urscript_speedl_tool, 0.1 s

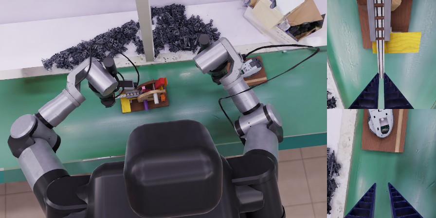R 226 1061 362, 28 95 13, 31 4 -95, 27. L -228 1081 267, -1 100 -1, 17 -1 -98, 11. Camera 1159, 0 98 20, 100 0 0

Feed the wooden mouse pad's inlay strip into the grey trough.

speedl(in_tool([-0.103, -0.001, -0.042, -0.06, -0.47, 0.06]), a=5) # right
rq_move(191) # right
speedl(in_tool([0.049, 0.001, 0.001, 0.00, 0.00, 0.00]), a=5) # left
rq_move(255) # left
